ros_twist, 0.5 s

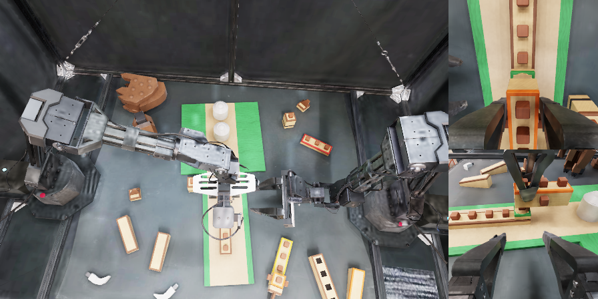R -10 -91 50, -3 96 -27, 100 3 0, 48. L -9 -8 75, 0 -2 -100, -10 99 -2, 31. Camera -260 -17 867, 44 2 -90, 8 -100 1

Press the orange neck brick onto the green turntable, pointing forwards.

right_twist: {linear: {x: 0.000, y: -0.001, z: -0.001}, angular: {x: 0.00, y: 0.00, z: 0.00}}
right_gripper: {position: 0.048}
left_twist: {linear: {x: -0.001, y: -0.004, z: 0.002}, angular: {x: -0.03, y: 0.01, z: 0.01}}
left_gripper: {position: 0.000}
